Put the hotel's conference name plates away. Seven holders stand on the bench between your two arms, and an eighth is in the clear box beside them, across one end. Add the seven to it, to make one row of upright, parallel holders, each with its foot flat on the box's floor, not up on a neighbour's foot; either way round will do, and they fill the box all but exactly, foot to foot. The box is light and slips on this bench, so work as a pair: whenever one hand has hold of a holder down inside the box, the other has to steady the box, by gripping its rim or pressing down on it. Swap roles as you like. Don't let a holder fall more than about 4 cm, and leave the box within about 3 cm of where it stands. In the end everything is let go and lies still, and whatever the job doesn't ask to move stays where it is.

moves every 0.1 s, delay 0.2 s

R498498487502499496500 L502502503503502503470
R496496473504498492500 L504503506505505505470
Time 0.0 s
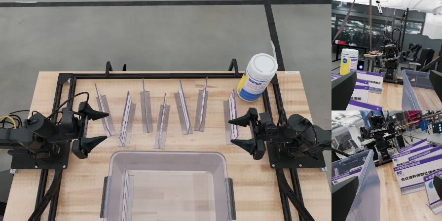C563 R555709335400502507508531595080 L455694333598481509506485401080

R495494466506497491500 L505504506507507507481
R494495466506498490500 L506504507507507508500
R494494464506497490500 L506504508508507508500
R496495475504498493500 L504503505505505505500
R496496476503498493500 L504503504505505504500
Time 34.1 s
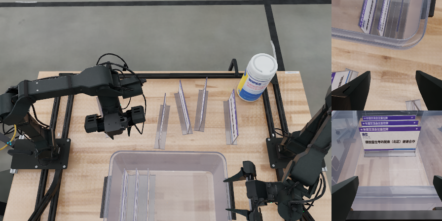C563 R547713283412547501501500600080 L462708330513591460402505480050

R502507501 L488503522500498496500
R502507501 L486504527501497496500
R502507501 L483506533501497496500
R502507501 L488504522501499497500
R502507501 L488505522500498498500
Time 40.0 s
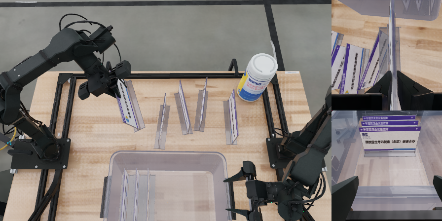C563 R547713283412547501501500600080 L464691357549581469413542473004

R502507501 L505495498
R502507502
R502506501
R502508501
R502507501
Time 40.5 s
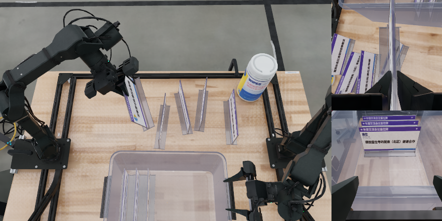C563 R547713283412547501501500600080 L470686355551580468414544474004

R502507501
R502507501
R502507501
R502507501 L504500488500501501497
R502507501 L508500476500502502497
R502507501 L510499467500503503497
R502507501 L510500466499504503497
R502507501 L510499465500504503497
R502507501 L506499479
R502507502 L506498478499502501497
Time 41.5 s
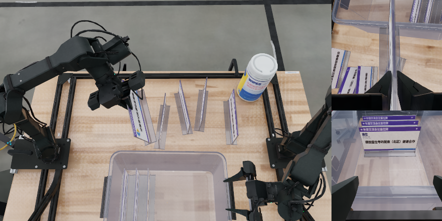C563 R547713283412547501501500600080 L474686342546582465411541478004

R502507501 L507498472498504502497
R502508501 L509498464499505503497
R502507501 L505498478499502502497
R502507501 L506498478499502502497
R502507501 L509497472498504502497
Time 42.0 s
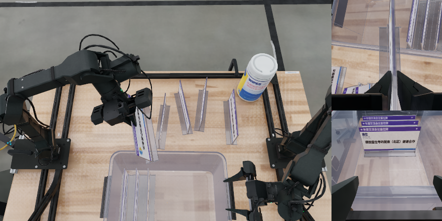C563 R547713283412547501501500600080 L478685328541583462409537483004

R502507501 L510497463498506503497
R502507501 L505498478498503502497
R502507501 L507498478499503500497
R502507501 L510499472498503500497
R502506501 L512498464498505499497
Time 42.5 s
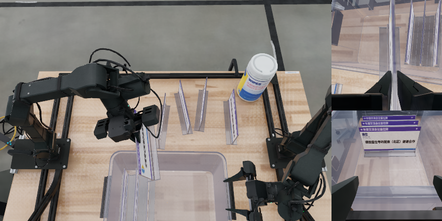C563 R547713283412547501501500600080 L481684315535583457406533488004

R502507501 L507499479
R502507501 L507499478499503500497
R502507501 L509499472499503500497
R502507501 L510499464498505501497
R502507501 L507499478
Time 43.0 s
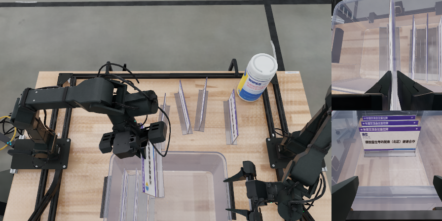C563 R547713283412547501501500600080 L486684302533582453406533493004

R502507501 L508505480499502501497
R502507501 L510511474499503502497
R502507501 L511514468499505503497
R502507501 L510522479500503506497
R502507501 L509530489501501508497
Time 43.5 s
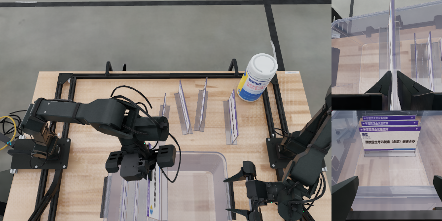C563 R547713283412547501501500600080 L491687287527582450405530498004

R502507501 L509536493502500509497
R502507502 L508536495502500509497
R502507501 L507537497502500509497
R502508501 L507537499502499509497
R502507501 L505523499501499505497
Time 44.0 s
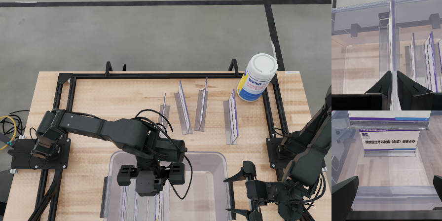C563 R547713283412547501501500600080 L495705282513586451401515501004

R502507502 L504522499501500505497
R502507501 L505529499501500505497
R502507501 L506537499501500506497
R502507501 L504524500500500504497
R502507501 L503521500500500503497
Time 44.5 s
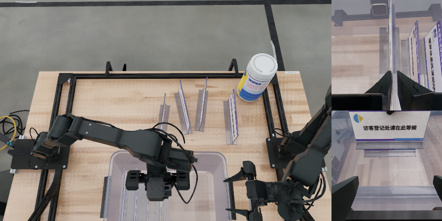C563 R547713283412547501501500600080 L497718282505588453400506500004

R502507501 L503524499501500503497
R502507501 L502527499501500504497
R502507501 L501515500
R502507501 L501511500
R502506501 L501512500
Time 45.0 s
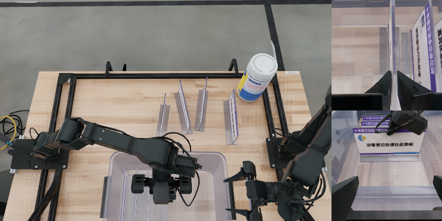C563 R547713283412547501501500600080 L498730282500589453400500500004

R502507501 L500510500
R502507501 L500508501
R502507501 L500507500
R502507501 L497505500
R502507501 L495503500
